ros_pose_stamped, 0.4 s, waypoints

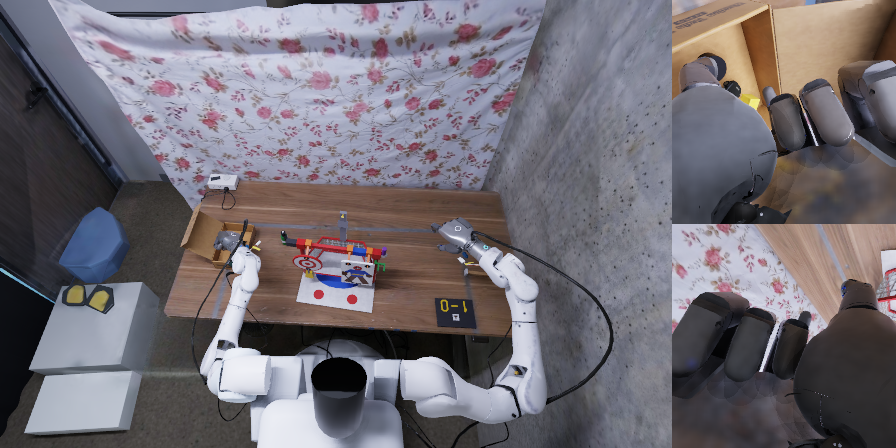R 518 -346 321, 41 13 -90, -86 -28 -43, 43, tips -43 -135 237, -42 -188 237, -13 -139 139, 5 -144 129, 24 -149 124. L 577 474 94, -6 51 -86, 78 56 27, 55, tips -62 135 227, -62 201 227, -25 148 130, -6 152 122, 13 163 111. Camera -184 -19 1426, 56 3 -82, 3 -100 -1
right_pose: {position: {x: 0.5178, y: -0.3460, z: 0.3208}, orientation: {x: -0.790, y: 0.573, z: -0.130, w: 0.176}}
right_gripper: {position: 0.0426}
right_thumb: {thumb_x: -0.0433, thumb_y: -0.1346, thumb_z: 0.2371}
right_index: {index_x: -0.0422, index_y: -0.1876, index_z: 0.2373}
right_middle: {middle_x: -0.0129, middle_y: -0.1387, middle_z: 0.1394}
right_ring: {ring_x: 0.0049, ring_y: -0.1436, ring_z: 0.1293}
right_little: {little_x: 0.0240, little_y: -0.1487, little_z: 0.1238}
left_pose: {position: {x: 0.5773, y: 0.4735, z: 0.0942}, orientation: {x: -0.412, y: -0.871, z: -0.225, w: 0.143}}
left_gripper: {position: 0.0555}
left_thumb: {thumb_x: -0.0625, thumb_y: 0.1351, thumb_z: 0.2272}
left_index: {index_x: -0.0617, index_y: 0.2008, index_z: 0.2271}
left_middle: {middle_x: -0.0249, middle_y: 0.1478, middle_z: 0.1301}
left_ring: {ring_x: -0.0056, ring_y: 0.1518, ring_z: 0.1219}
left_little: {little_x: 0.0126, little_y: 0.1626, little_z: 0.1110}

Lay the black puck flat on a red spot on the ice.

right_pose: {position: {x: 0.5176, y: -0.3459, z: 0.3206}, orientation: {x: -0.790, y: 0.573, z: -0.130, w: 0.176}}
right_gripper: {position: 0.0449}
right_thumb: {thumb_x: -0.0432, thumb_y: -0.1349, thumb_z: 0.2371}
right_index: {index_x: -0.0422, index_y: -0.1875, index_z: 0.2373}
left_pose: {position: {x: 0.5977, y: 0.4715, z: 0.0756}, orientation: {x: -0.393, y: -0.902, z: -0.110, w: 0.140}}
left_gripper: {position: 0.0588}
left_thumb: {thumb_x: -0.0625, thumb_y: 0.1350, thumb_z: 0.2272}
left_middle: {middle_x: -0.0249, middle_y: 0.1479, middle_z: 0.1300}
